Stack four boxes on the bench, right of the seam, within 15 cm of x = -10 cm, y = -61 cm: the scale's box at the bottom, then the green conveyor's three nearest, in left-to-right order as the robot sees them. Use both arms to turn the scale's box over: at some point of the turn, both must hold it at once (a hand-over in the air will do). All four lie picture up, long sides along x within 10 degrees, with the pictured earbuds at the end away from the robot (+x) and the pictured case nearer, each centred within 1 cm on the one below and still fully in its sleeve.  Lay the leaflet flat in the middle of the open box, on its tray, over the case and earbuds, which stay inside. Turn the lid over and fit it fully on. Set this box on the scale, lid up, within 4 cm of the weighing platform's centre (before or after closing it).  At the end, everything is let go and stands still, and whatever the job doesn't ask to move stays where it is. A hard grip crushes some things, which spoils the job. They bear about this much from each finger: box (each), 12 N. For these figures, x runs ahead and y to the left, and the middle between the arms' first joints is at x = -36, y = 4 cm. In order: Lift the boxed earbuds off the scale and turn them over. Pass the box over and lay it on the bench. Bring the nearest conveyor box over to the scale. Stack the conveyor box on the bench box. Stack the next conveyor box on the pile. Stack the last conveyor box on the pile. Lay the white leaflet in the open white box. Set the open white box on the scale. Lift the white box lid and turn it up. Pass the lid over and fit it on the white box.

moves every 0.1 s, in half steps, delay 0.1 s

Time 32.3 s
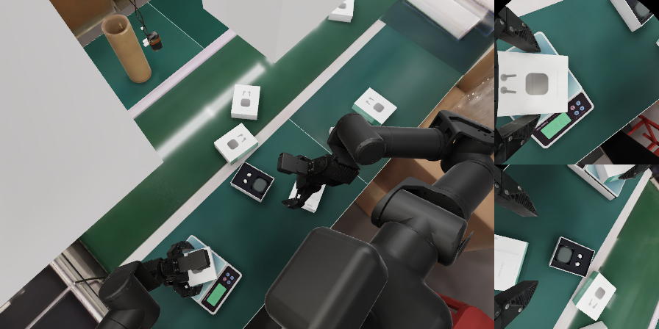C571 R524743316456590506514500599108e625678318 L462761257534594509528499404108e426652183

R394500405500478503500 L490484502
R384496401500478506500 L484468499
R384496401499478507500 L476444497
R391500402499478507500e367552499 L470426495
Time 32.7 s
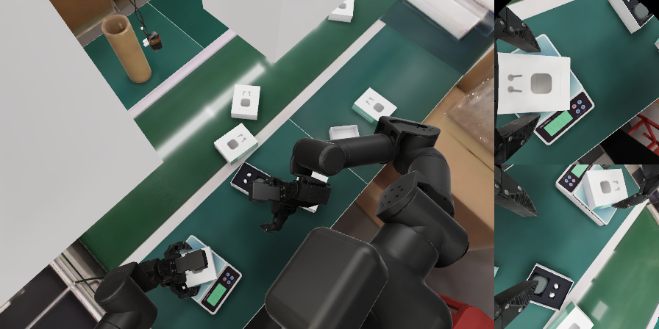C571 R504744298455589501501499600108e602691324 L461758256534594509528499404108e426650180

R394504402499478504500e369534496 L455416487501494501500
R397506405499478504500 L446416476503488500500
R397506405499478504500 L428428460503478500500e529494399
R400508405500480503500 L416438446503472500500
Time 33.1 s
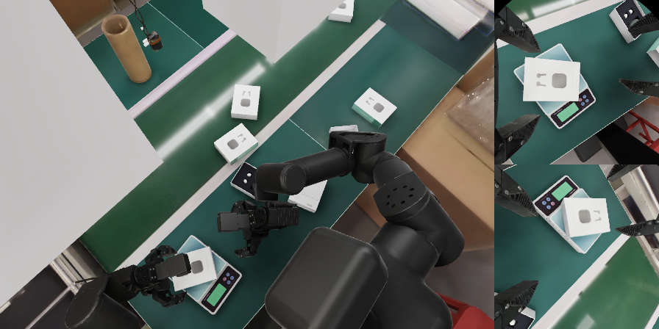C571 R484745279453588494487500599108e576699321 L452742251534594511533499406108e429645167

R406510410500482503500e387496476 L407454435503468500500
R412510415499482504500e398482481 L406464431503468500500
R432508441502486504500 L404478433503466500500
R451504456501490501500 L410488438503468500500
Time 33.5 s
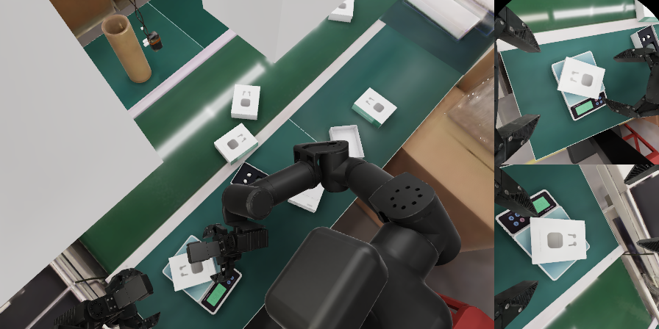C571 R466748262452587487475500597108e556700316 L434734238531593519553499415108e437646149

R476502476 L431496451503476500500
R490498491e484478518 L449500464501482501500
Re494480522 L474500482501492501500
R500500506 L488498495
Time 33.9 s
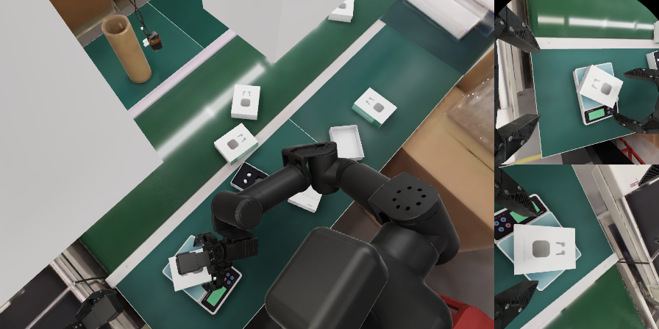C571 R461749257452587486472500596108e549698315 L422734229528593524565500424108e443648141

L497498500
hold
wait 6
R495510493
R489520485
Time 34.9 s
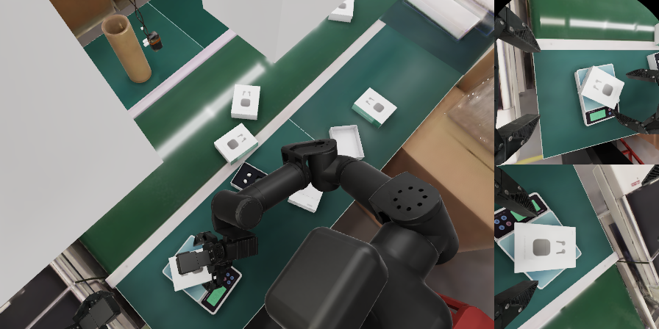C571 R461749258452587486472500596108e549697315 L421734229528593525565501424108e443648141

R488526484
R489528485
R488528489
R490528491e492496500
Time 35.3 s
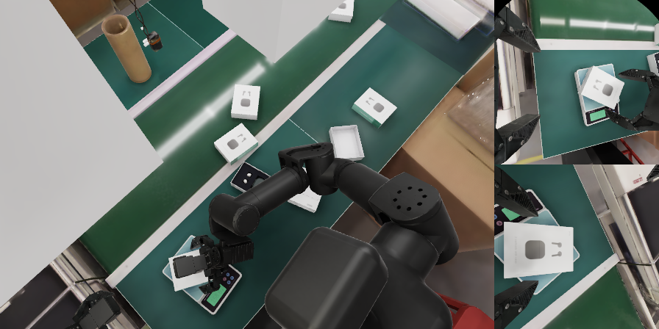C571 R458753256452587486472499596108e547698314 L421734229528593525565501424108e443648141

R490524493e492492503
R492520500
R490518499
R491518495
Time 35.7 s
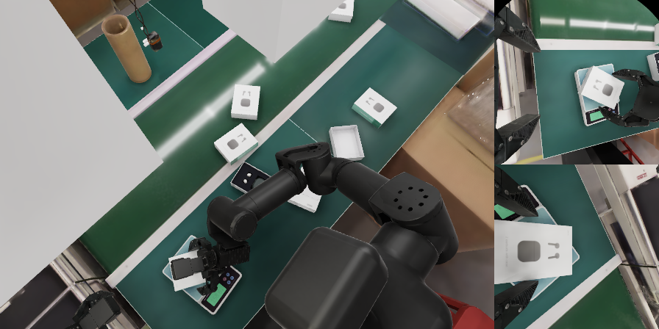C571 R456758255452587486472500596108e546697313 L421734229528593525565501424108e443648141

R490520496
R490520496
R493516496500500500495
R496510496500500500495
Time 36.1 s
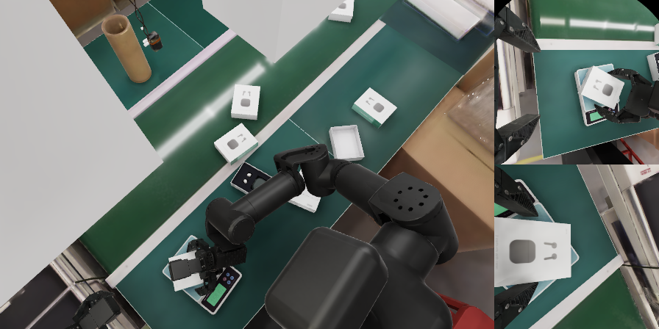C571 R454761254452587486472500596108e545698312 L421734229528593525565501424108e443648141

R497506497500500500495
R499504499500500500494e495492506
R500502497500500500494e495492506
R500502503501500499494
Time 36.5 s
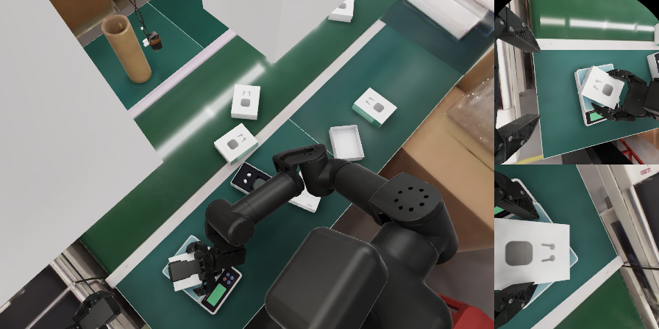C571 R454762253452586486472500596101e544697312 L421734229528593525565501424108e443648141

R500502503500500500494
hold
hold
hold
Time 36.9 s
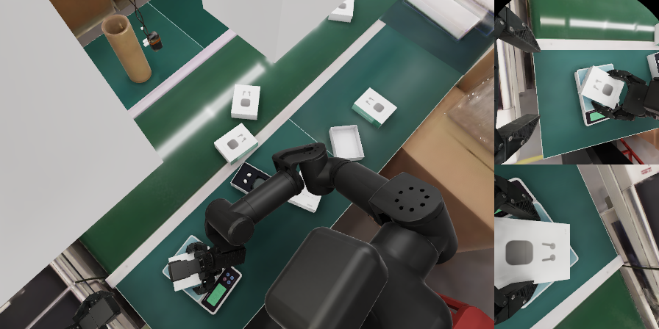C571 R454762254452586486471500596098e544697313 L421734229528593525565501424108e443648141

hold
R504480504500502500495
R507462507500502500507
R521444524499504501500
R536438543500508503500
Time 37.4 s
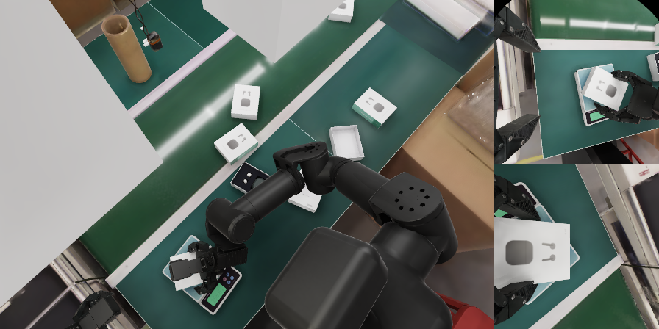C571 R456758255452587487473500596098e546696314 L421734229528593525565501424108e443648141

R562452569500514503500
R583466578499516501500
R597480590500520500500
R597482593499520501500
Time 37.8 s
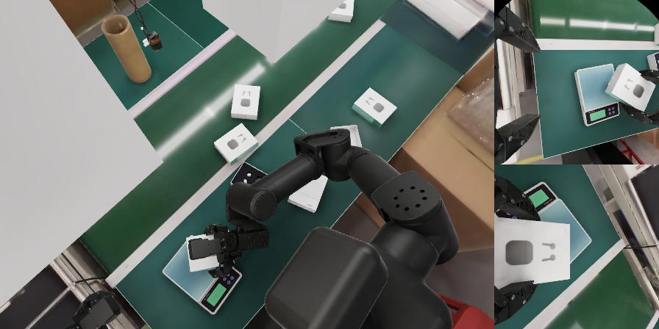C571 R470750269451587492482499598098e561694323 L421734229528593525565501424108e443648141

R601486594499520501500
R603486595500520500500e643464526
R603490595500520500500e644450516
R601492594500520500500
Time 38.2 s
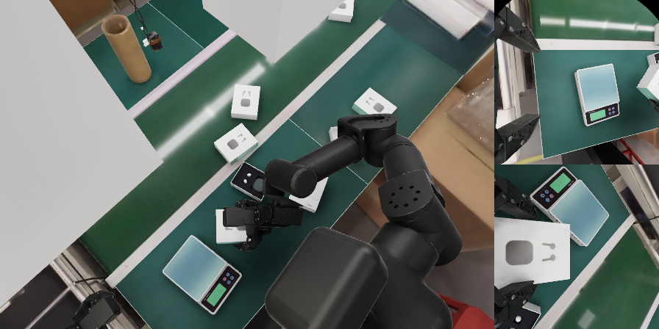C571 R490747287449586498496500600098e588687331 L421734229528593525565501424108e443648141

R604494596500520500500
R604494596501520501500
R609498598503522500500
R611500595503520497500
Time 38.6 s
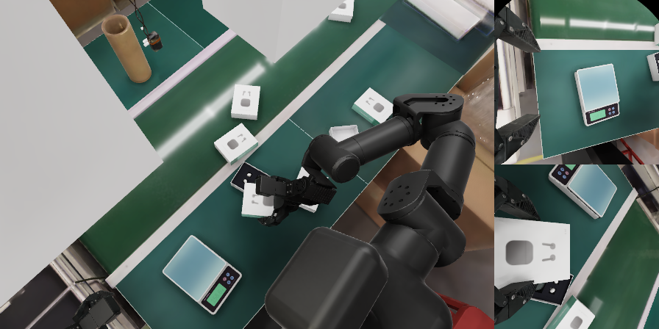C571 R510746306448585505511501599098e614666332 L421734229528593525565501424108e443648141

R613504593501518496500
R613506593501520496500
R617510594501520496500
R616510596501520496500e496386475
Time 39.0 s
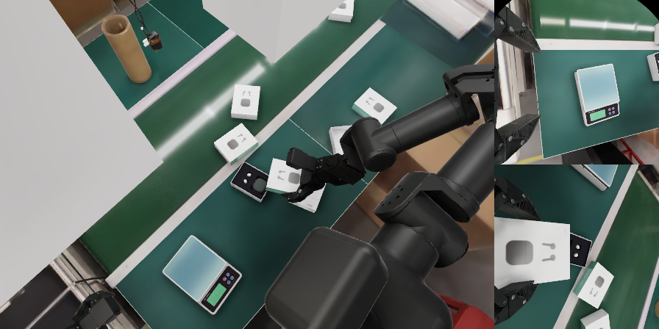C571 R530745325449585512524501597098e625634329 L421734229528593525565501424108e443648141

R614512597501522496500e490412478
R614514595501520496500
R613516593500520497500
R611514595500520497500
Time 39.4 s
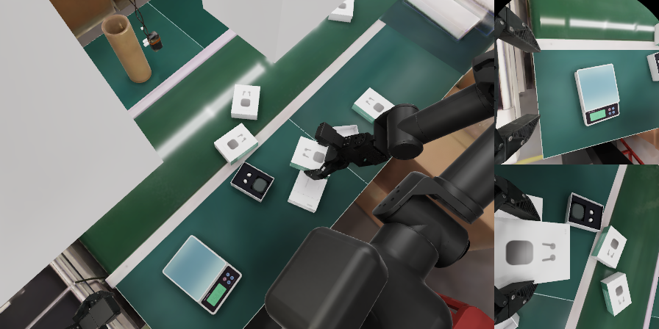C571 R551747344452585519538500593098e624618324 L421734229528593525565501424108e443648141

R610516596501522499500
R607514599501522499500
R607516596501520499500
R603516598503520500500
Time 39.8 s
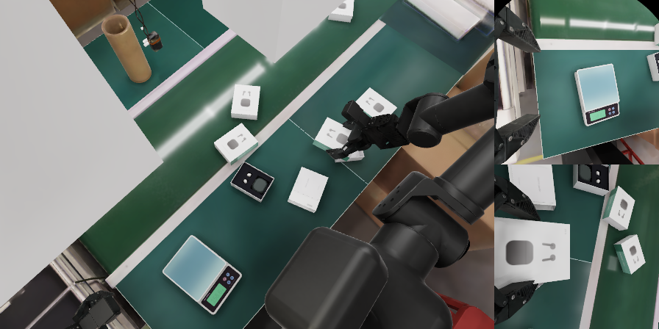C571 R573750363456586526551500586098e625617322 L421734229528593525565501424108e443648141

R603520595500520500500
R601520594500520500500
R594520590503518500500
R587520583503516500500
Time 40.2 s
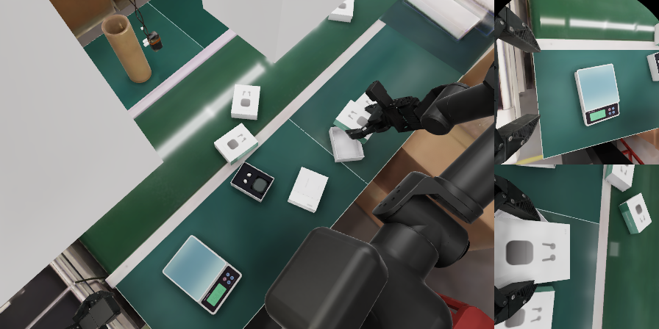C571 R593754382460586532563500578098e627622324 L421734229528593525565501424108e443648141

R566516565501512501500
R549512550500510500500
R523506526
R503500511
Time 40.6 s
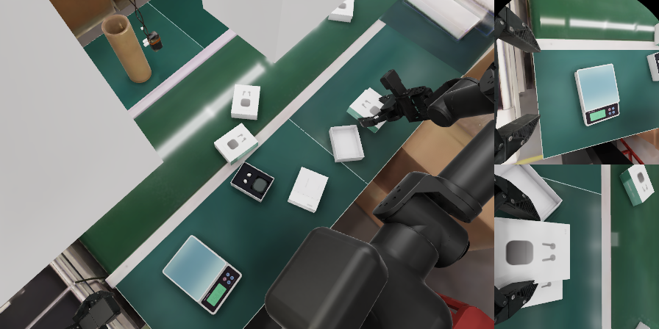C571 R606758393463586535569500573098e628628325 L421734229528593525565501424108e443648141

R492498503
R493498502
R494498503
R494498503
R496498502
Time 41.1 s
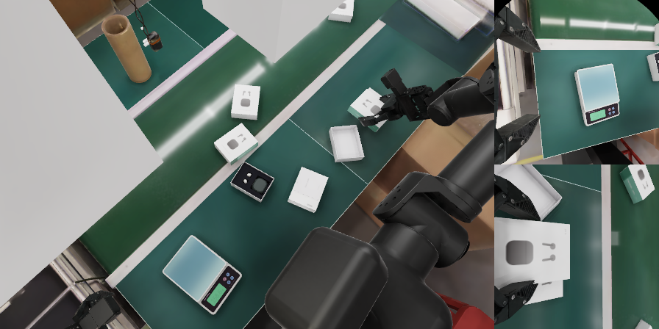C571 R606758393463586535569500572098e628629325 L421734229528593525565501424108e443648141

hold
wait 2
R512504514
R523508526
R540512542
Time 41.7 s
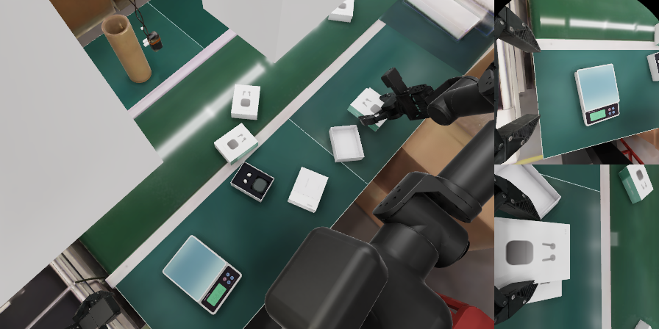C571 R607758395462586535569501573098e628631325 L421734229528593525565501424108e443648141

R548516548
R543518544
R531522531
R516520515
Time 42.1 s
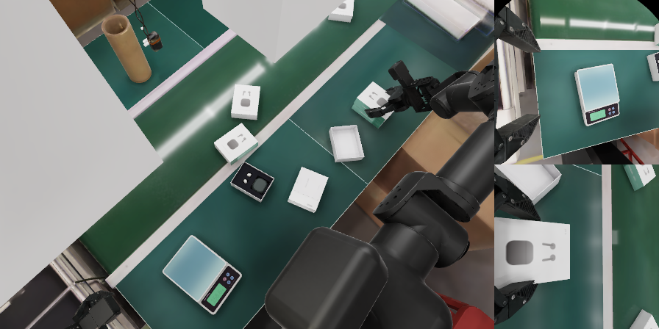C571 R614761404462586535569500572098e628638327 L421734229528593525565501424108e443648141

R507518504
R504510498501500499514
R503506497501498499511
R505506494499498499509
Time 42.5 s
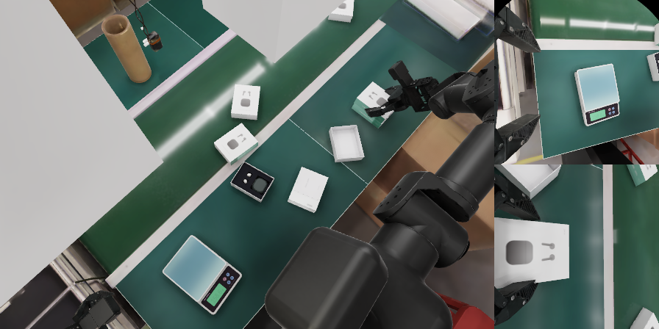C571 R615763406462585536569500572101e628642327 L421734229528593525565501424108e443648141

R508508494
R508508494
R505506494
R504504496
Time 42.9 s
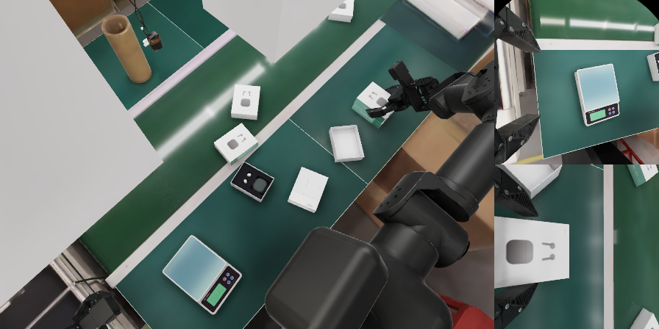C571 R616763405462585536569500573108e628642327 L421734229528593525565501424108e443648141

R504504496
R503502497
hold
hold
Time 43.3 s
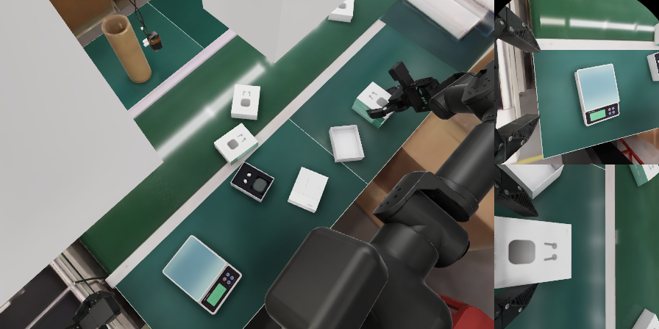C571 R616763405462586535569500573108e628641327 L421734229528593525565501424108e443648141

hold
R505486494
R512472489
R522446482
R524432473500502500500
R501432469499512499500
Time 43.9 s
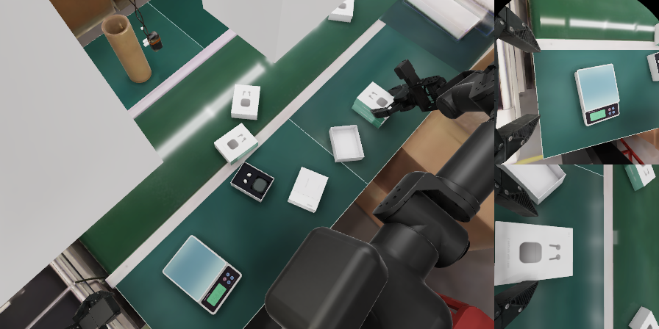C571 R618756402462586535569500573108e628634326 L421734229528593525565501424108e443648141

R474440466497520497500
R423454466494528497500
R391464472494536497500
R360474471494538500500
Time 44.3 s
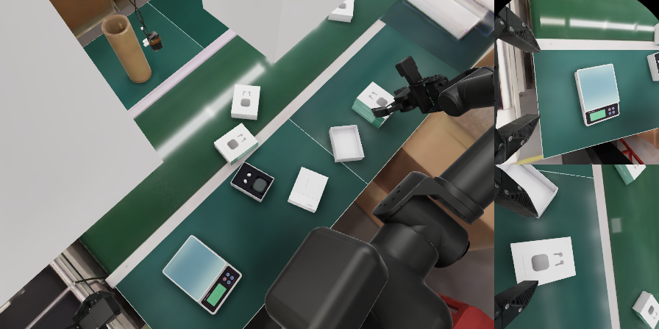C571 R613747395473588539581499559108e627619322 L421734229528593525565501424108e443648141

R355478469493538499500
R350482470492538500500
R350484473493540502500
R350492470492540503500
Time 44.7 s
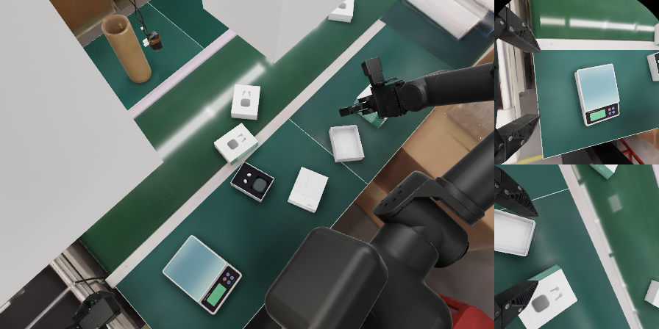C571 R588744389490591540595498530108e625617323 L421734229528593525565501424108e443648141

R351494468492540503500
R350498470493540505500
R348500468492540506500
R351506465490542508500
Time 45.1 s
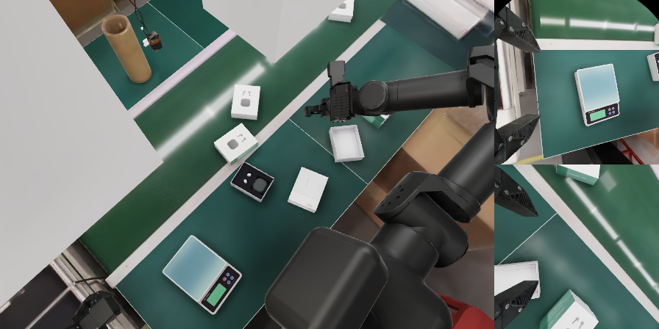C571 R563745382504593536600496499108e623637329 L421734229528593525565501424108e443648141

R351506468491544510500
R351510468492544512500
R353512470492544512500
R355516467491542510500
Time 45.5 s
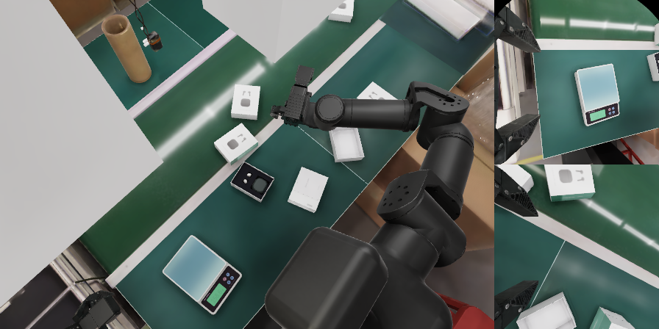C571 R536747376511595528595498468108e608670334 L421734229528593525565501424108e443648141

R360514471492540506500e347492545
R364512477496540504500
R364514477497540506500
R377522473495538506500
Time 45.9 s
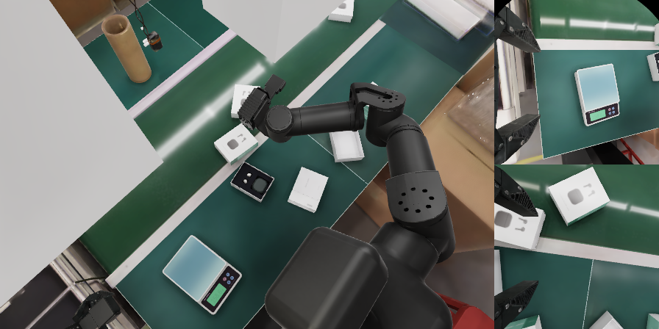C571 R510753369514597518580500440108e579676338 L421734229528593525565501424108e443648141

R387524473495538506500
R414520479496530504500e394498474
R435516482496520504500e421488480
R469500502500510500500
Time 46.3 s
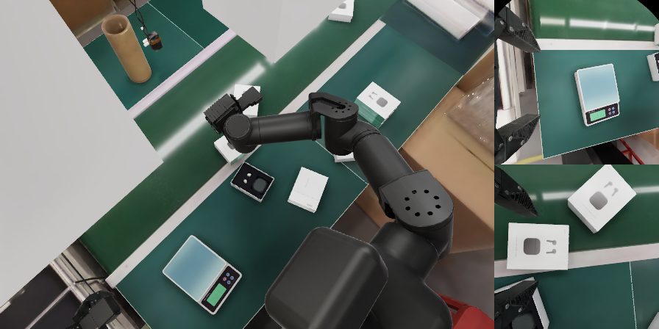C571 R490758363514598511564499423108e556679334 L421734229528593525565501424108e443648141

R490498502
R500498503
hold
hold
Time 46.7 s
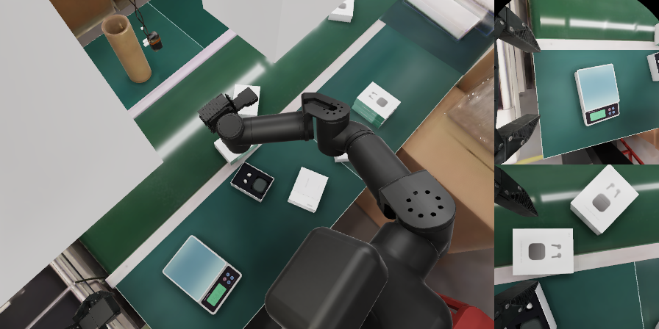C571 R487758363514598510562499421108e551678332 L421734229528593525565501424108e443648141

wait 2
R503522500
R506544500500498500500
R508548497
R506536500
R503524503e497494503
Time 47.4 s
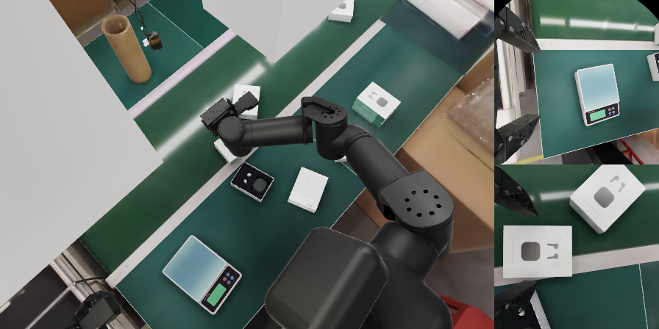C571 R488765364514598511563499422108e551680331 L421734229528593525565501424108e443648141

R504522501e499492504
R505516510
R505518507
R503522500
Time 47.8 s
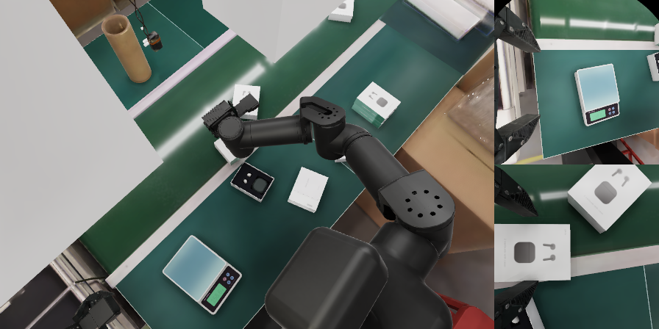C571 R489769365514598511563500422108e550680331 L421734229528593525565501424108e443648141

R504526498
R503520500500500500495
R503514500499500501495
R500506500499500501495
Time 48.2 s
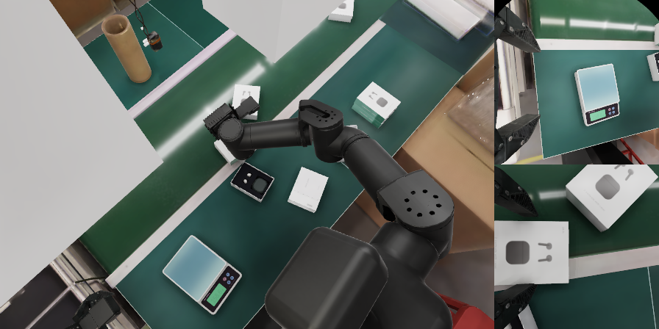C571 R489773365514598511563500422107e549681330 L421734229528593525565501424108e443648141

R503502500500500500494
R501500501500500500494
R501500501500500500494
R501502501500500500494
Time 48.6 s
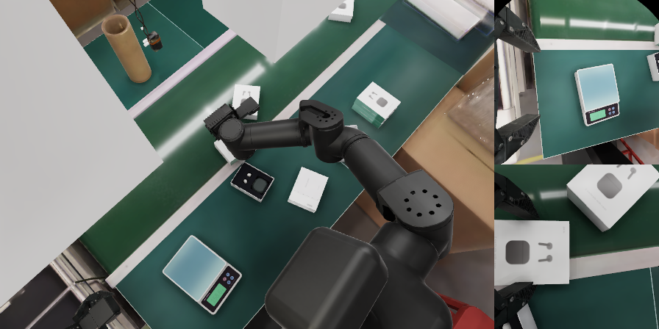C571 R489773364514599510563499423099e550681330 L421734229528593525565501424108e443648141

hold
hold
R504482501500500500495
R506462503500498500507
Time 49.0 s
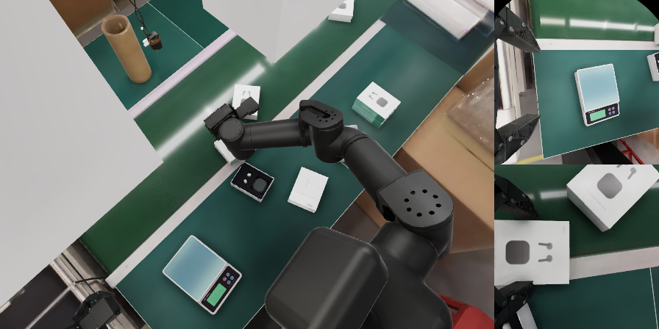C571 R490773364514599510563499423098e551681330 L421734229528593525565501424108e443648141

R523440510501488501500
R540430515501480501500
R575436524503468500500
R594444528501460501500
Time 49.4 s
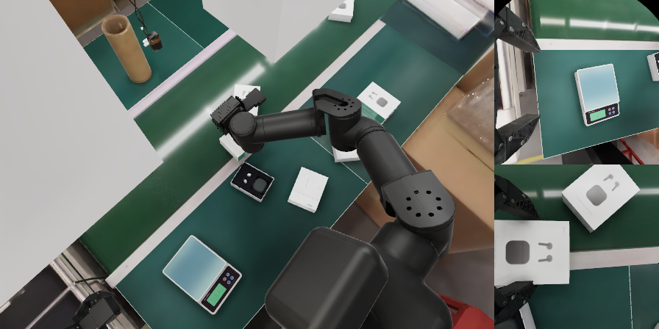C571 R496762366513599512571499430098e562676336 L421734229528593525565501424108e443648141

R613454529501456499500
R618460531501454499500
R620466528500454500500
R625470529500454500500
